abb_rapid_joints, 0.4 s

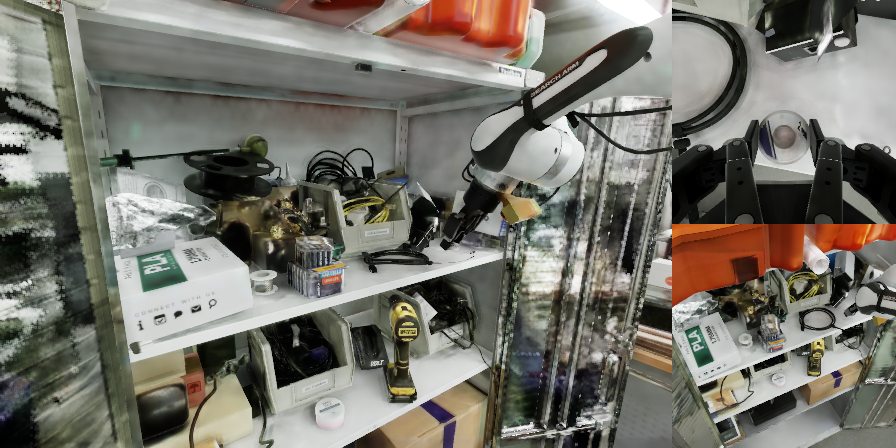R joints -36 17 24 -107 13 149 -39, 714 -141 361, 47 13 -87, 25 -97 -1, 44. Camera 172 452 572, 87 -45 -21, -46 -89 0
MoveAbsJ [-35.5,16.5,23.6,-107.4,12.9,149.0,-39.2], vmax, fine, tool0;
g_MoveTo 44.0;

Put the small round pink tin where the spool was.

MoveAbsJ [-35.5,15.1,23.9,-108.1,13.2,148.6,-38.9], vmax, fine, tool0;
g_MoveTo 4.2;
